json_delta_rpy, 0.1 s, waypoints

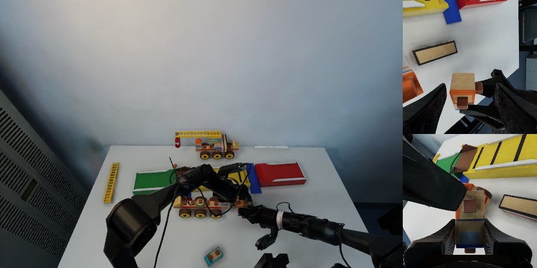R 218 -67 120, 43 76 -49, 44 -65 -62, 30. L 250 -53 155, 1 -65 -76, -22 -74 64, 64. Camera -112 80 872, 70 2 -72, 1 -100 -1

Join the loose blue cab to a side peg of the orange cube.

{"right": {"position": {"x": 3.5, "y": -12.1, "z": -7.2}, "rotation": {"roll": -1.9, "pitch": 3.2, "yaw": -5.7}, "grip": 0.00}, "left": {"position": {"x": 18.2, "y": 34.1, "z": 43.7}, "rotation": {"roll": 0.1, "pitch": 0.6, "yaw": -0.7}, "grip": 0.65}}
